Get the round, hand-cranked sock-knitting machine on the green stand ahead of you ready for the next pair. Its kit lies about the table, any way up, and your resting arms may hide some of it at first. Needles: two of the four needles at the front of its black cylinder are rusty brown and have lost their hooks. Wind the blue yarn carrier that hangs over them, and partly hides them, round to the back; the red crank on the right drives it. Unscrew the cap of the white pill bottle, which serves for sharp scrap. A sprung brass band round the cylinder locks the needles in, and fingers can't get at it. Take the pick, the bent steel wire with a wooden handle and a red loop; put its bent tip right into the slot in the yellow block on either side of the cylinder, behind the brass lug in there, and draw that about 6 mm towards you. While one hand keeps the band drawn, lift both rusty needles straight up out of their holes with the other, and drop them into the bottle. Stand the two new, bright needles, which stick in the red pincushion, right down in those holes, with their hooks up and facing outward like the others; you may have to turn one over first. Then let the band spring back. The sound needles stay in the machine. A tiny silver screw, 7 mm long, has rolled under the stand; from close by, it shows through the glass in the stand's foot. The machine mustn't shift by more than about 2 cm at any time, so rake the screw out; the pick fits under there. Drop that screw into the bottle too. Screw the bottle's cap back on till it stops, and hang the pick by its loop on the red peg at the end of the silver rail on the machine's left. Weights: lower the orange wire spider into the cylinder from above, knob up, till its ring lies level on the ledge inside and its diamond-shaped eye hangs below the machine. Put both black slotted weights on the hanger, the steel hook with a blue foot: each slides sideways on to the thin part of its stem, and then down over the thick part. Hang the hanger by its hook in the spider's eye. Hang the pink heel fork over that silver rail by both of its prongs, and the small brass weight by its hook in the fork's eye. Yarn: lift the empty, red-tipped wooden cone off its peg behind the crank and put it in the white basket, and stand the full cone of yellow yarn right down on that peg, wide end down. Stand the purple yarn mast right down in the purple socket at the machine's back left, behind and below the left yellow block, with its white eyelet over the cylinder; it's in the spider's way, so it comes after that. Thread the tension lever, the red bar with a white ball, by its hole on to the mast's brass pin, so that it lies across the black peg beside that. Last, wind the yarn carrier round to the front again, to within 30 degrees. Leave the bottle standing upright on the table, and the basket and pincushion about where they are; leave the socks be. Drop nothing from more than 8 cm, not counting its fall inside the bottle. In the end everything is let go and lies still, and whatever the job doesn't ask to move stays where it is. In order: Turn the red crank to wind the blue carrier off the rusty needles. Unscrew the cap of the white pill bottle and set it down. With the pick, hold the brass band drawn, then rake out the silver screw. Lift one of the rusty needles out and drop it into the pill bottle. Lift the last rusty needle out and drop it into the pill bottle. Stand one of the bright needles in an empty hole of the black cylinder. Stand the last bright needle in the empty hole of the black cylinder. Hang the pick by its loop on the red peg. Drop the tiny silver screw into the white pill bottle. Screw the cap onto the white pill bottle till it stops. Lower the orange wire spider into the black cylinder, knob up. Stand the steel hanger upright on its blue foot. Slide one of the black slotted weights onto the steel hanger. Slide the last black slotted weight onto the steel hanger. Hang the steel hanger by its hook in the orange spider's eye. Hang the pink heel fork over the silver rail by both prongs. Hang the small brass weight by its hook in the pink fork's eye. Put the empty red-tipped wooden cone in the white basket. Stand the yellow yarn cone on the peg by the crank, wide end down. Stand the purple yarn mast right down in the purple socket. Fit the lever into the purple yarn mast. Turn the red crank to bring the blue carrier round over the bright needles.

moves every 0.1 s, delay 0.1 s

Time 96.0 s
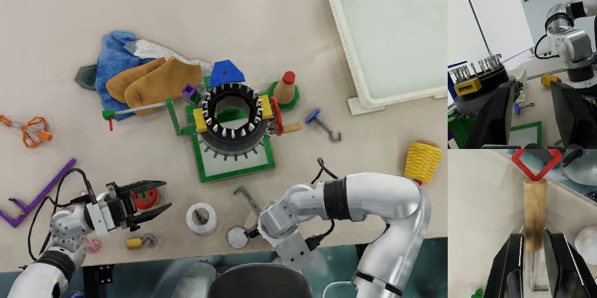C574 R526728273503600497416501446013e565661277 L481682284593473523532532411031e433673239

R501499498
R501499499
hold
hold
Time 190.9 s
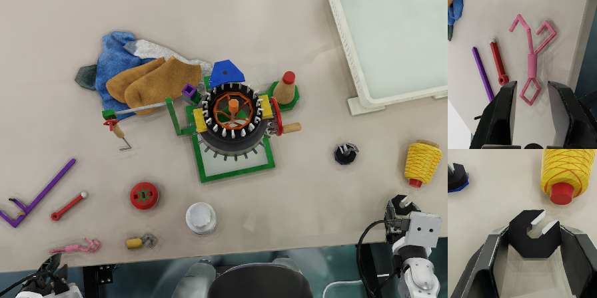C574 R587723288507549587600499492040e574697206 L427721260521565573518571432026e435652228

R468495520500486501490
R467496520500485502490
R466496520500484501490
R469496519501486501490
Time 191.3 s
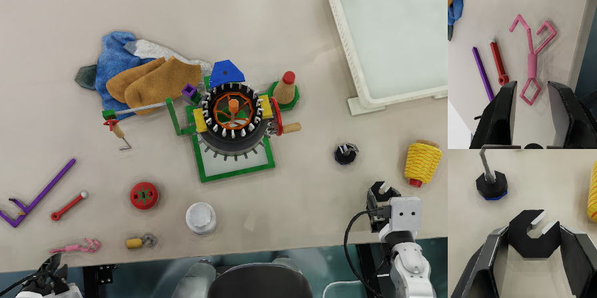C574 R576720296491549587599498511040e577698212 L427721260521565573518571432026e435652228

R471498516500487502490
R473498515499488502490
R476497514499489501490
R479499511499491501490
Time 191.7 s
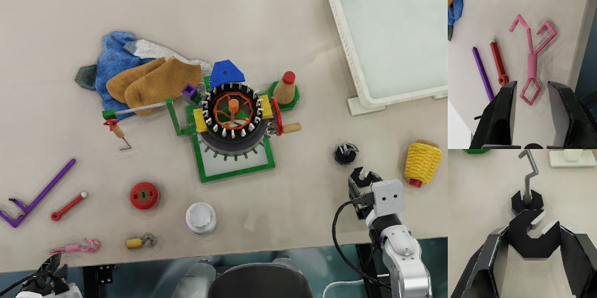C574 R567719301479549585597499525040e580699218 L427721260521565573518571432026e435652228

R484499507500493501490
R488500508500494501490
R491501509500495501490
R493501509501496501490
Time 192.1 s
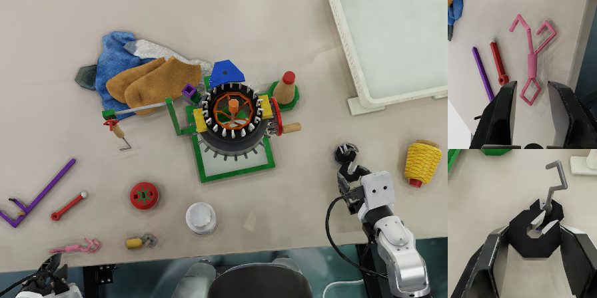C574 R562719303472549583595500532040e581699222 L427721260521565573518571432026e435652228

R493501508501497501490
R495499507501497500490
R497499508
R500501508
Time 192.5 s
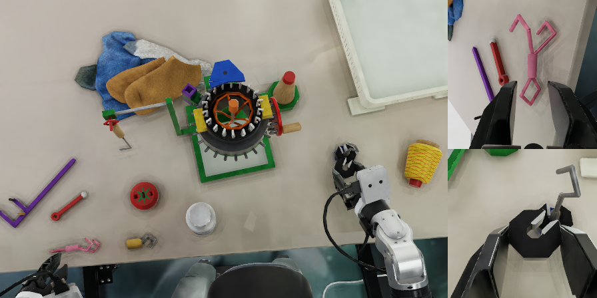C574 R561721305470550581594501535040e581699225 L427721260521565573518571432026e435652228

R500500507
R500498505
R498497503
R498496503
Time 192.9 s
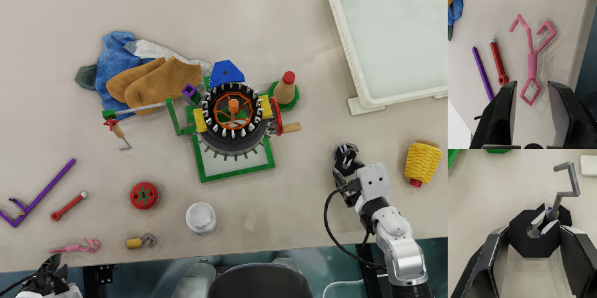C574 R562722306470551581594501535040e581700226 L427721260521565573518571432026e435652228

R498496503
R498496503
R498497503
R499498502
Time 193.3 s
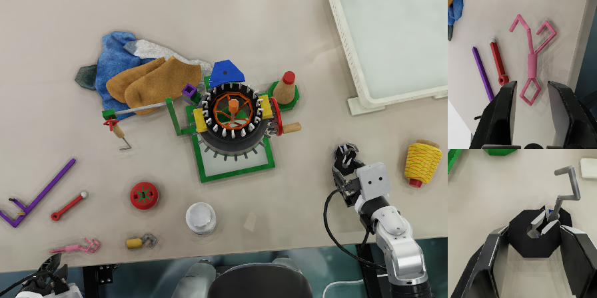C574 R561721306469549581594500535040e581700226 L427721260521565573518571432026e435652228

hold
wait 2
R502498504
R503497507
R504499508
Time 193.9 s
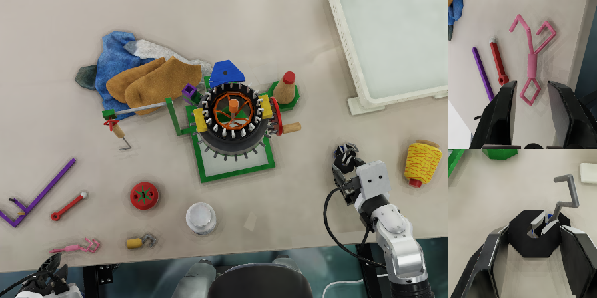C574 R561720308469548582593500536040e582700227 L427721260521565573518571432026e435652228

R505502508
R503503504
R503502504
R503501505
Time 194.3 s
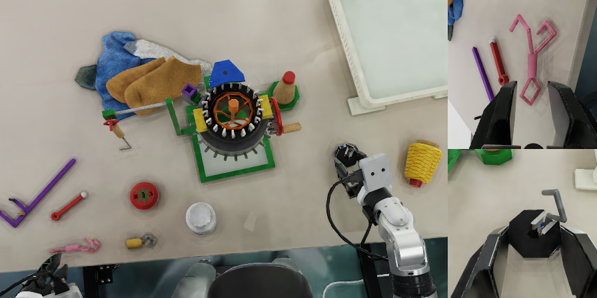C574 R562720310469549582593500535040e582699230 L427721260521565573518571432026e435652228

R504500506
R504500506
R504500507
R504500507
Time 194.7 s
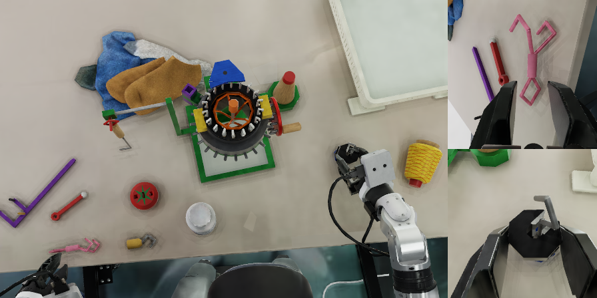C574 R563720313469549581593500535040e582699232 L427721260521565573518571432026e435652228

R503500504
hold
hold
hold
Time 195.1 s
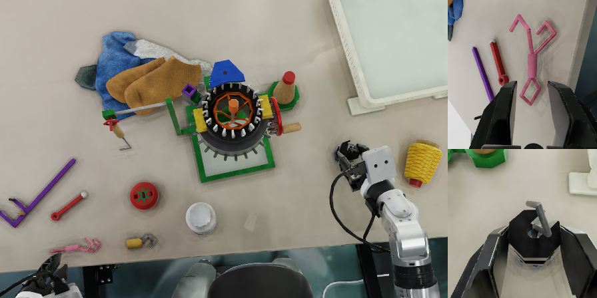C574 R564721313469549581594500535040e582699233 L427721260521565573518571432026e435652228

R500501500
R500504500
R500506500
R500508500
R500509499
R500510499
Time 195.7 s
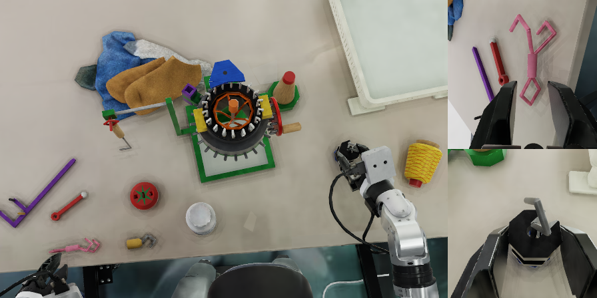C574 R564722314469549582593500536040e582699233 L427721260521565573518571432026e435652228

R499508499
R499506499
R499503499
R499502499
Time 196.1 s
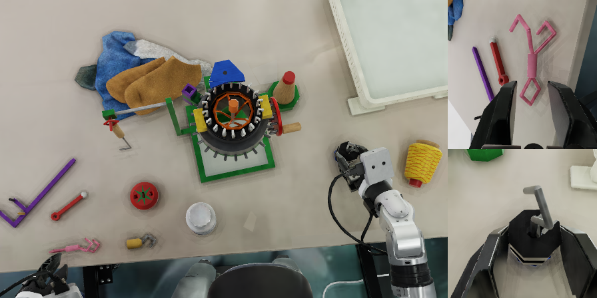C574 R564724314469549582593500536040e581700232 L427721260521565573518571432026e435652228

R500502499
R500502499
R500502499
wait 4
R500500500500500500514
R500500500500500500512
